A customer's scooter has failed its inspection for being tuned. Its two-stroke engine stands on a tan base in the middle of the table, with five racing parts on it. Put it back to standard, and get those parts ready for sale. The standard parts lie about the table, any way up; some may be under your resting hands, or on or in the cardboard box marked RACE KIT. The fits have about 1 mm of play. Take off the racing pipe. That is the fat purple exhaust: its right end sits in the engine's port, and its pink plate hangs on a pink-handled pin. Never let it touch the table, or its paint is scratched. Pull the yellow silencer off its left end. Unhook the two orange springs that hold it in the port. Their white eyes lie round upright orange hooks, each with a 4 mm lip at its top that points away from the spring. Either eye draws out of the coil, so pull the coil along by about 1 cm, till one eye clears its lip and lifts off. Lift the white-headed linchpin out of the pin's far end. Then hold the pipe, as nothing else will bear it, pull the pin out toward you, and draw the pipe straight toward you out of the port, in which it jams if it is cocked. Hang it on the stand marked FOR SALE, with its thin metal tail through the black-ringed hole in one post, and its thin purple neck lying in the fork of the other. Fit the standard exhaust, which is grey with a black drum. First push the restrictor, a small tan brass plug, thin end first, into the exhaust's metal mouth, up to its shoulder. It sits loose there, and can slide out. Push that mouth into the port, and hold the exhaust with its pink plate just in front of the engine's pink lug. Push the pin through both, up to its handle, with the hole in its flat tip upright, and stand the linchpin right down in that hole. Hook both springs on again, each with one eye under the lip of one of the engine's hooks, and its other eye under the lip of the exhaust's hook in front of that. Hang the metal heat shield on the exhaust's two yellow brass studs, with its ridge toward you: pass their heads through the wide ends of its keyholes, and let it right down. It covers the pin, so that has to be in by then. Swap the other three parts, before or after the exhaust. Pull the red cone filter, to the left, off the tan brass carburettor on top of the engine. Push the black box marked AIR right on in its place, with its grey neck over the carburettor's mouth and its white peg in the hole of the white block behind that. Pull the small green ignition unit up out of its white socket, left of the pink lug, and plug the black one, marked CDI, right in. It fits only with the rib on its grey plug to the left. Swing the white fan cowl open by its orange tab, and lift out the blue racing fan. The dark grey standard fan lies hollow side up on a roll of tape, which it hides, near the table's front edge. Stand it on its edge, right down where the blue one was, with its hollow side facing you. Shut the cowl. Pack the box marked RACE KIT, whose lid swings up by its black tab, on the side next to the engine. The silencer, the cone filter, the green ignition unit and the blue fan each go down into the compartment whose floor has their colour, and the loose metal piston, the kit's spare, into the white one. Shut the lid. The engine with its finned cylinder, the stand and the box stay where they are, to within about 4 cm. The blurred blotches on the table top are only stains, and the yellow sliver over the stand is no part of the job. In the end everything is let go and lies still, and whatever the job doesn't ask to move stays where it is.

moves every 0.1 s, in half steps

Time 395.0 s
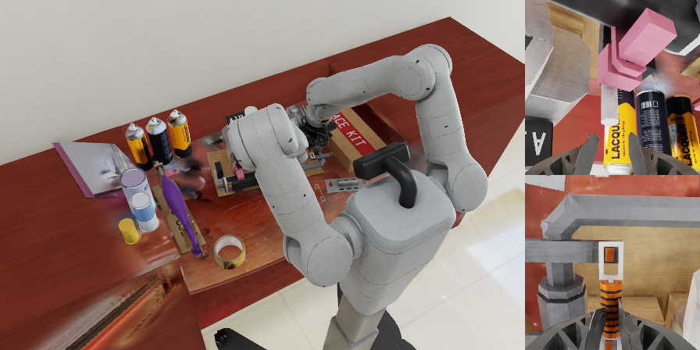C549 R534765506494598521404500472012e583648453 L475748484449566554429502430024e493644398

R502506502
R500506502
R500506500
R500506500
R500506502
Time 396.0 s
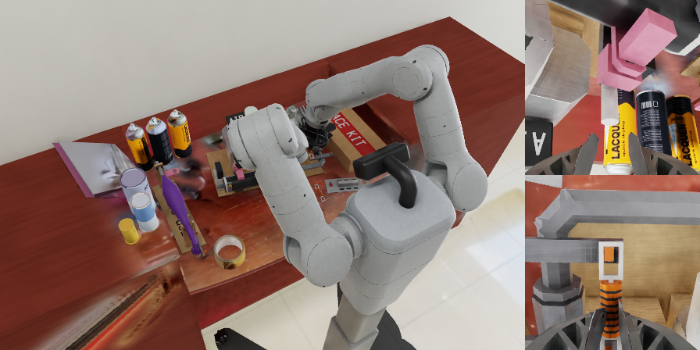C549 R533767507494598521404500472012e582649454 L475748484449566554429502430024e493644398

R500500506
R500500508
R499498510
R500498508
R500498508
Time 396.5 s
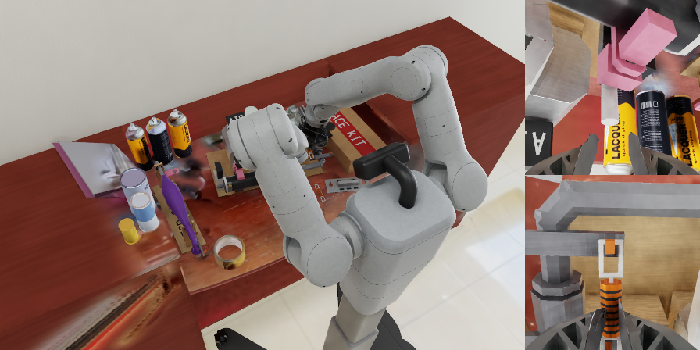C549 R533767508494598521404500471012e582650455 L475748484449566554429502430024e493644398

R500498508
R499498510
R499500510
R499500510
R499498510
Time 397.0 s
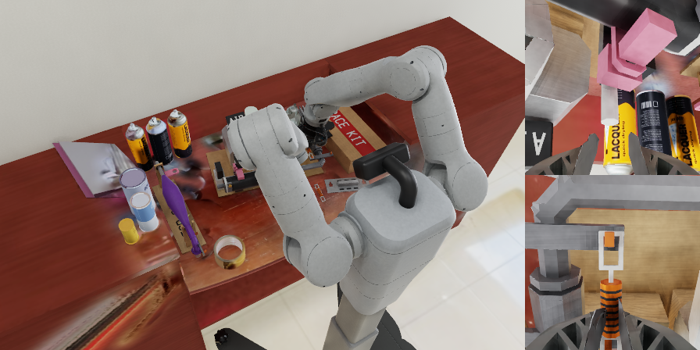C549 R533767509494598520404500471012e582651456 L475748484449566554429502430024e493644398

R499496510
R499498512
R499498512
R499500510498502500490
R500502508492502498490
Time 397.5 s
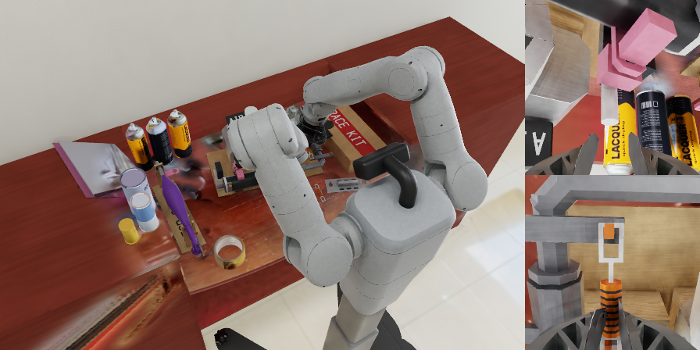C549 R532767510495598518404500471012e581652457 L475748484449566554429502430024e493644398

R500502508488502497490
R500500508494502500490
R500500508494502500490
R500502506492502498490
R500502508492502500490
